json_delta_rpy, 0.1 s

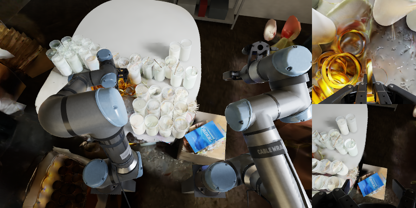R 370 -332 429, 49 1 -87, 0 -100 -1, 88. L 529 279 92, 0 0 -100, -99 -11 0, 12. Camera -88 -9 1011, 49 3 -87, 3 -100 -2

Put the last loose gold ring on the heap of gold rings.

{"left": {"position": {"x": 0.4, "y": 0.3, "z": -1.1}, "grip": 0.00}}
